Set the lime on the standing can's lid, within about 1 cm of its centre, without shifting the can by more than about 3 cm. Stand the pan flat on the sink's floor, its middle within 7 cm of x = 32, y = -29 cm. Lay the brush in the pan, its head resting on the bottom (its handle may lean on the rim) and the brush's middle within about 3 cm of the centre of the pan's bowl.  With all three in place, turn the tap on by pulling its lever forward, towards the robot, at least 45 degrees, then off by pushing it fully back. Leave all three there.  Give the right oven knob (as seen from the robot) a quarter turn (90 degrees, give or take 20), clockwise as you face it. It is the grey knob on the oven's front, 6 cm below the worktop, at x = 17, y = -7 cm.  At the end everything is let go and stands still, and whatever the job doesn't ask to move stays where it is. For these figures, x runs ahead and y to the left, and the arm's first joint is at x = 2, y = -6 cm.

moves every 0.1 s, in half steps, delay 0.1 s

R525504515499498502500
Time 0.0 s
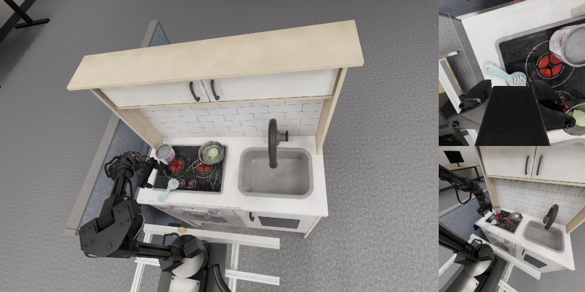C558 R403663318494600507462504408052

R557508526
R572510536499502502500
R549506523
R549506523
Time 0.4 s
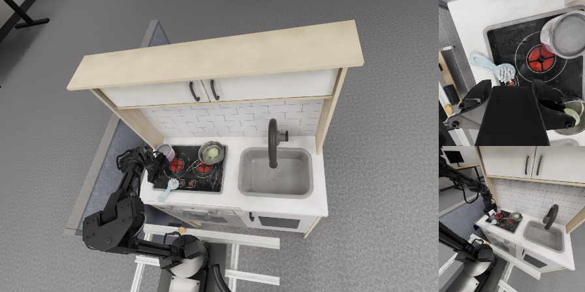C558 R411665323493600506466503406052

R560506529499500504500
R572508537
R548504525
R547504523499504502500
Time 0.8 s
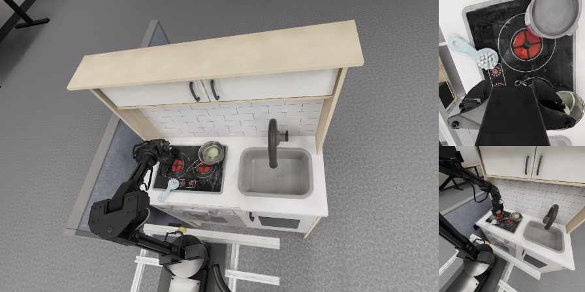C558 R421667328492600505467502406052

R559504531501498504500
R574508536
R549504523
R548502521499502502500
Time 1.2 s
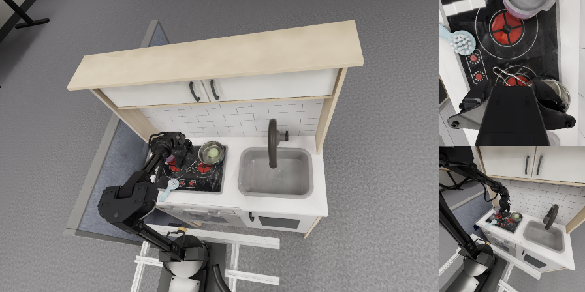C558 R431669335490599506469503405052

R557502526499498504500
R564504529
R550504521497504503500
R537508515
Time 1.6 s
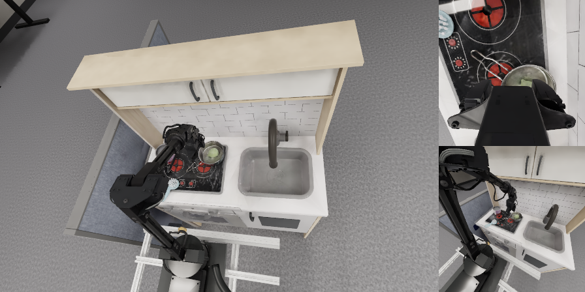C558 R440670340489599506470502405052

R532512511499500502500
R529510508
R525506508
R521506507
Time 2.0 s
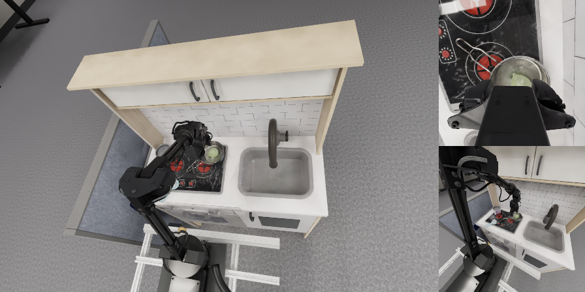C558 R445673343488599504472501404052

R520504505
R520502505
R517502506499502502500
R519502507
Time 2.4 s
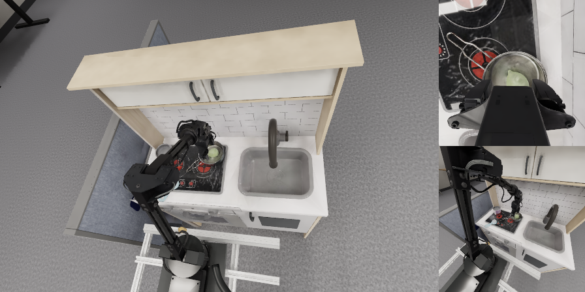C558 R447675344487599504472500404052

R516500503
R511496499
R509494499
R507494498
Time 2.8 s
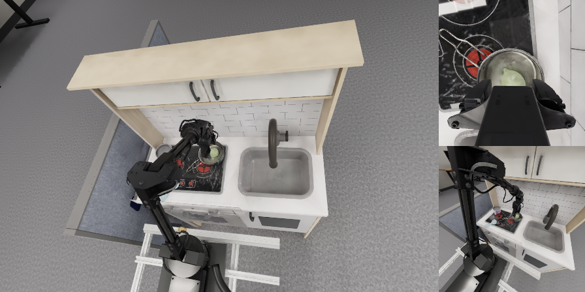C558 R448676345487599504471500404052

R507494498
R507494498
R507494498
R504496499
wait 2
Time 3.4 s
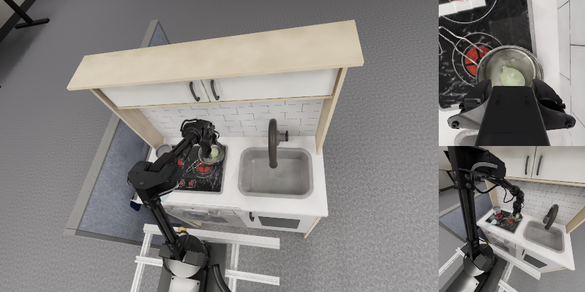C558 R449676345487599504471500404052

hold
R500514500
R499524502
R499526502
R498528499
R499518497
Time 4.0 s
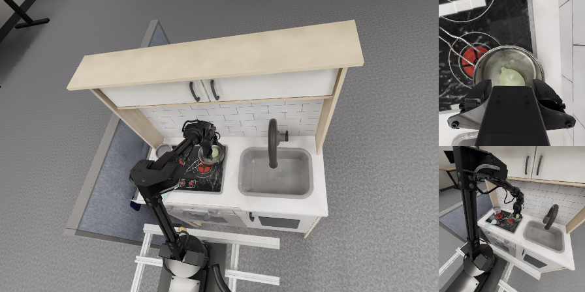C558 R449679346487599504471500404052

R499514497
R496518499
R496520499
R496522499
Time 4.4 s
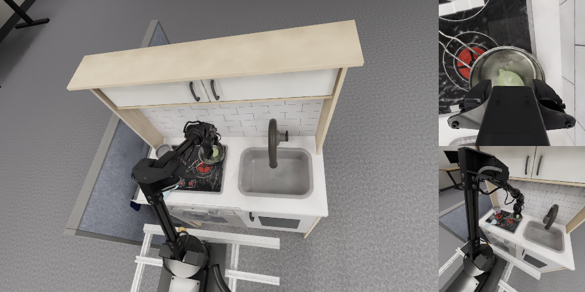C558 R449681346487599505470501404052

R494518498
R496512499500498500494
R497508497499498502494
R497506497498500499488
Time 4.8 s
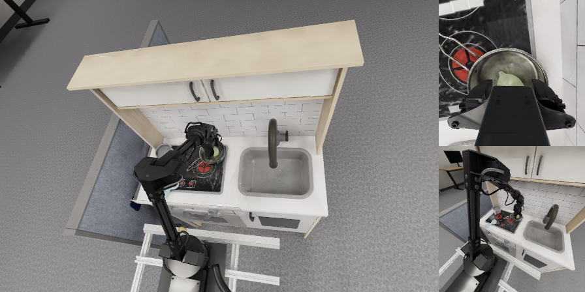C558 R449683347486599506471501404047

R497506497498500499488
R495506496498500499488
R497506497498498499488
R499504496498500499488
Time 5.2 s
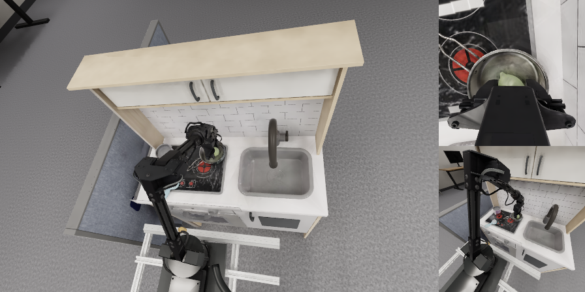C558 R449683347486599505471501404035

R499504497500500500494
R499504497500500500494
R499502497500500500494
R499504497500500500504
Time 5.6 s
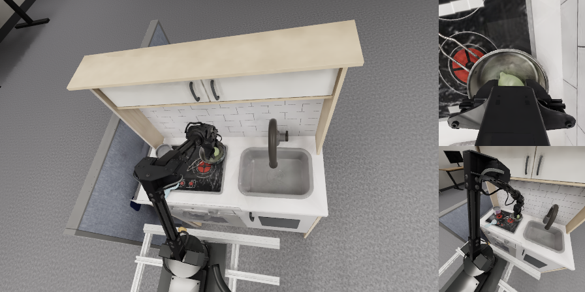C558 R449683347486599506471502404035

hold
hold
hold
R496484499499504502500
R494468500499508502500
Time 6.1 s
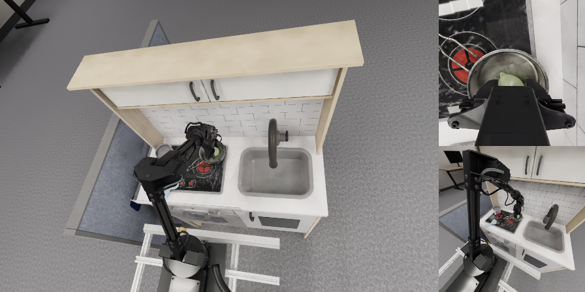C558 R449683347487599506470502404035

R480454502502518501500
R466444505504526501500
R447444507505530504500
R436446508505530504500
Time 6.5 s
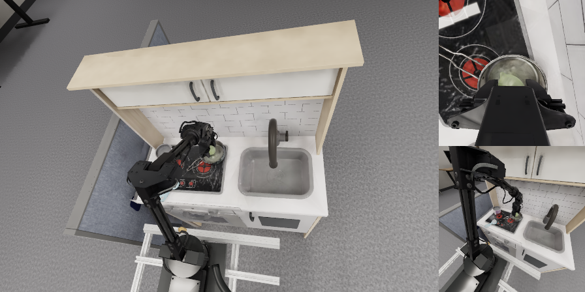C558 R444676346487599509451501413035

R430452507505526504500
R427456509505522504500
R435464505505518504500
R435468505506518502500
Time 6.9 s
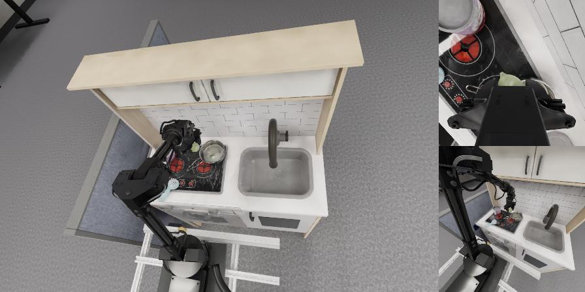C558 R432670347486598512437501423035

R430470507506522502500
R428470507506520502500
R427470511508518503500
R433474511506518502500
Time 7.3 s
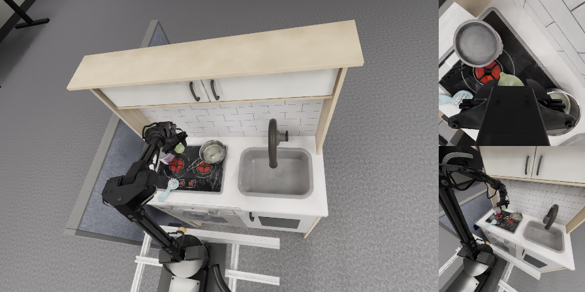C558 R419667346486598513423498436035

R439476511508516503500
R454478510508510503500
R465488509506508502500
R470496509506508502500
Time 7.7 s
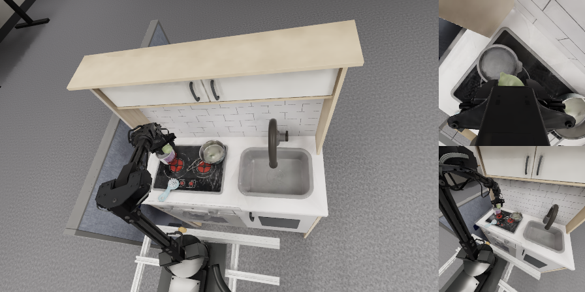C558 R409665347488598517416499446035

R471498509506506500500
R477498507504504499500
R478496507504504501500
R480494508504504501500
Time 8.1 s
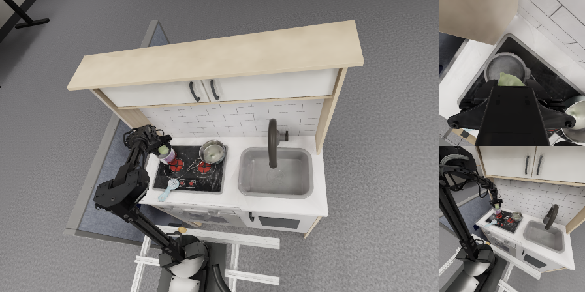C558 R405667347489598519413499450035

R480496508504504501500
R480496508504504501500
R482492509
R487490506
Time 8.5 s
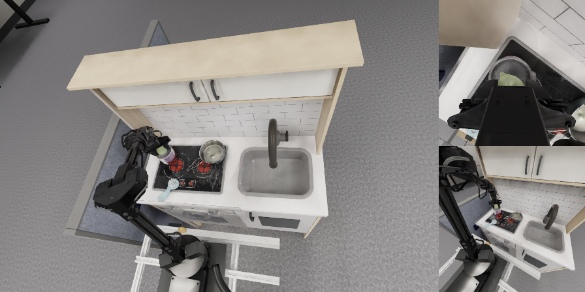C558 R403668348489598519412499453035

R491488507
R494488506
R494488506
R494488506
R494488506
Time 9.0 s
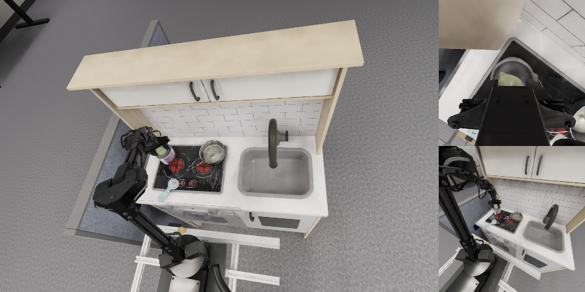C558 R402668348489597520412499453035

R494492504
R497492503
R499496502
hold
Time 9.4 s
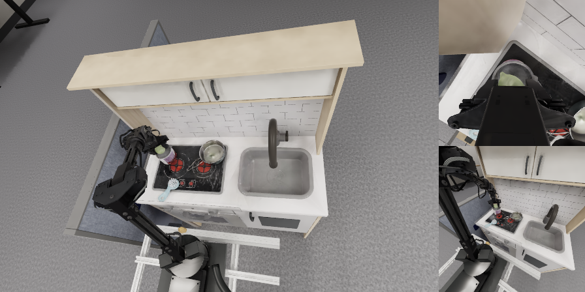C558 R402667348489597521412500453035

hold
R500506500
R500516500
R500518500
R501520498
R501516498
R501516498
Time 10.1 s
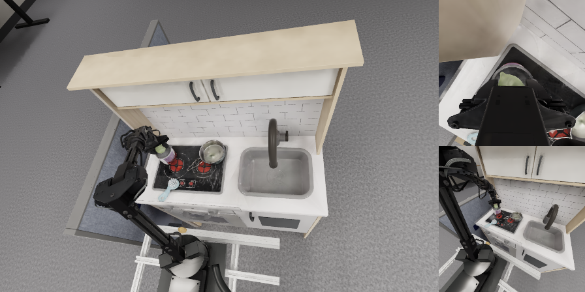C558 R401669350488597523412500453035

R501518498
R501518496
R501514496498502499518
R502510494497502501518
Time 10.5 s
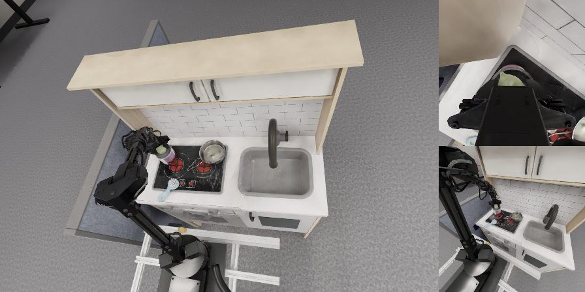C558 R401670350488597523412500453038

R502508494498500499511
R502508494
R501506496
R501506496
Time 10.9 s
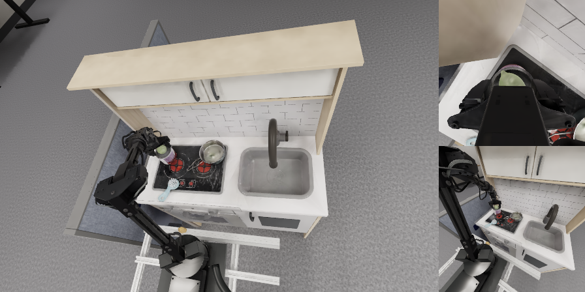C558 R401671350488597523411500454052

R501506496
R501504496
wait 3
R502486494497508501500
R503468491497514501500
R502462488498526499500
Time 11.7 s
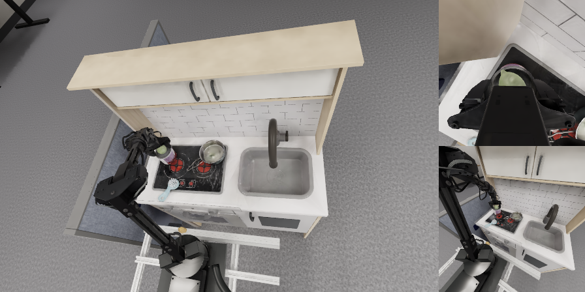C558 R402670349489597521409499458052

R499460491500534500500
R499466491499534502500
R503470492499536502500
R510470491498536499500
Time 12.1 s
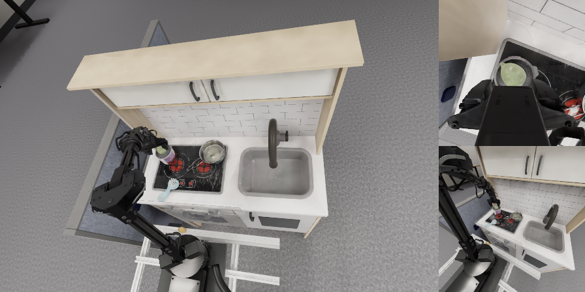C558 R402665347494597522402498481052

R512470489498536499500
R522472491499536502500
R529474489499536502500
R541484487498538499500
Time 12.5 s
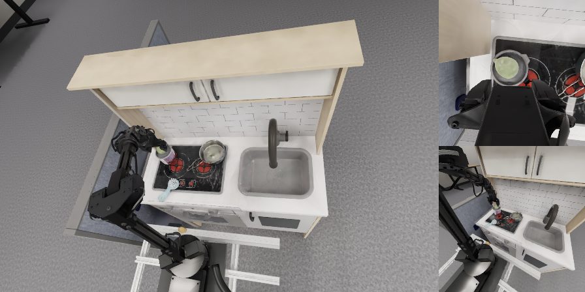C558 R404660344499598520400497509052

R546490488498538499500
R554502491497540501500
R556510492497540501500
R555520489498540499500
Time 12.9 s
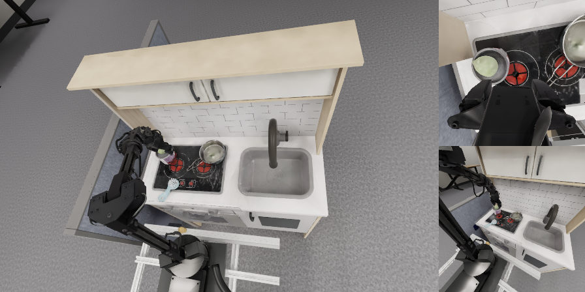C558 R413662341504599516407498536052

R555520489498540499500
R552518490497540501500
R552518490500540500500
R549518487500540500495
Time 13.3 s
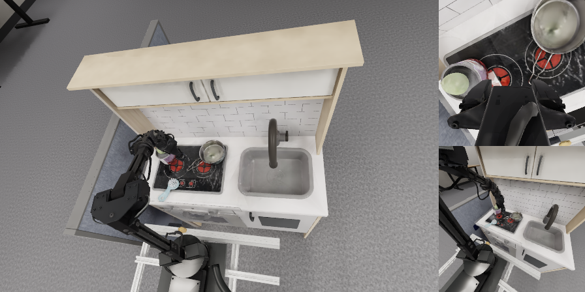C558 R423667339508599512420499560052

R544516488497536501495
R531508496500524500500
R523512500501516498500
R520516498500514500500
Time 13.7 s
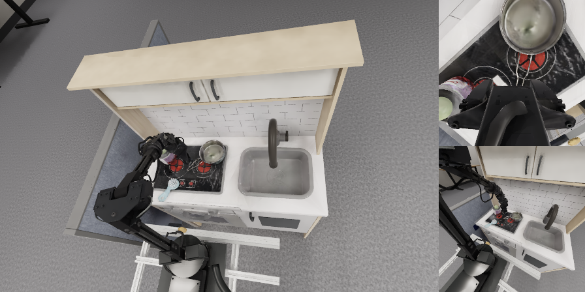C558 R428669337510599510432499573047

R518516498500514500500
R518514498500512500500
R515512499500510500500
R517510500500512500500
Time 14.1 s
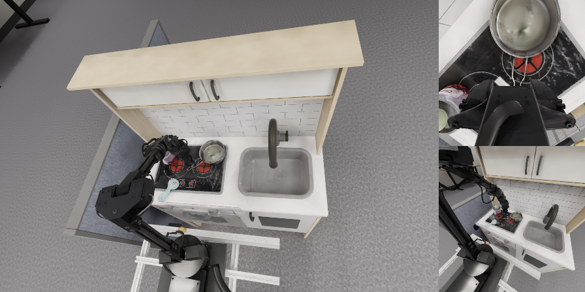C558 R430672337510599509437499577047

R515510499500510500500
R515512499498510499500
R513506500500508500500
R509500503
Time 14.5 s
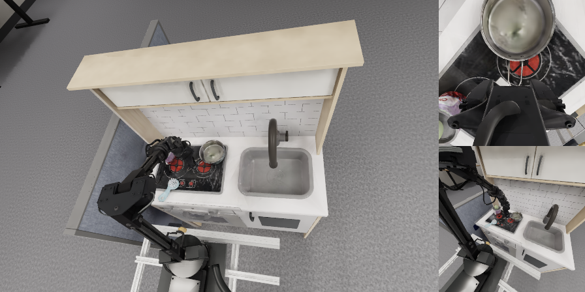C558 R432675336511599508441500581047

R508498503
R506498502
R505498504
R506498502
R506498502
R503498503
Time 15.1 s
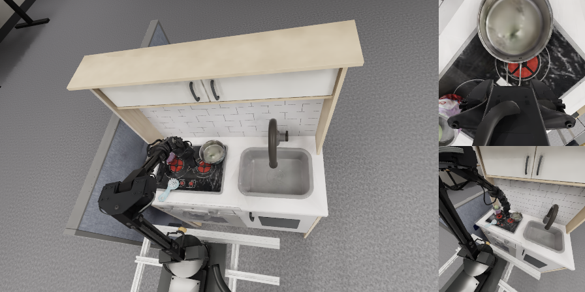C558 R433675336511599508442500581047

hold
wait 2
R501512503
R504522501
R504524499
